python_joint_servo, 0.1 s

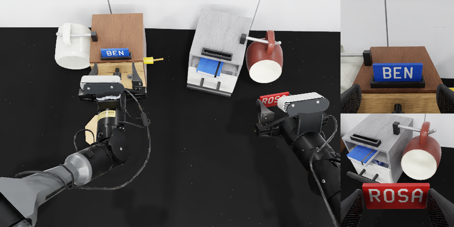R joints 8 64 -37 31 7 -29, 341 -241 201, 86 20 -47, 19 -98 -7, 63. L joints -42 104 -56 -60 -52 40, 449 107 169, 99 2 -17, 2 -100 0, 80. Camera 22 -14 884, 40 -1 -92, -2 -100 0
right.servo_j([0.134, 1.111, -0.645, 0.540, 0.118, -0.508])
right.gripper.move(0.063)
left.servo_j([-0.740, 1.820, -0.982, -1.039, -0.902, 0.692])
left.gripper.move(0.080)

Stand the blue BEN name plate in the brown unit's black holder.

right.servo_j([0.273, 1.254, -0.687, 0.837, -0.143, -0.723])
right.gripper.move(0.058)
left.servo_j([-0.744, 1.806, -0.979, -1.047, -0.896, 0.697])
